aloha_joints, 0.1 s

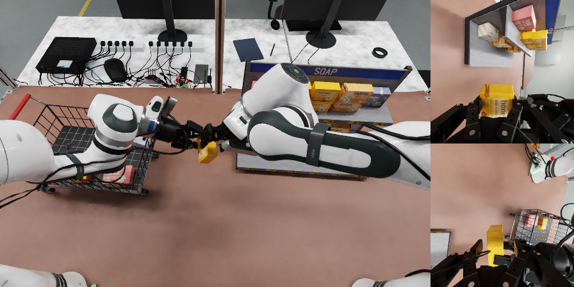R joints 2 7 48 -110 21 136 -153, 399 26 355, -2 52 -86, -16 84 51, 68. L joints -9 1 -27 -127 -82 136 23, 440 52 317, 1 -86 -50, 1 -50 86, 58. Camera -6 10 1011, 54 1 -84, 2 -100 0
[-0.165, 0.010, -0.475, -2.221, -1.431, 2.369, 0.398, 0.65, 0.041, 0.115, 0.839, -1.914, 0.372, 2.378, -2.666, 0.76]

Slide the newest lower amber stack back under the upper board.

[-0.165, 0.010, -0.475, -2.221, -1.431, 2.369, 0.398, 0.20, 0.075, 0.172, 0.830, -1.923, 0.290, 2.433, -2.630, 0.76]
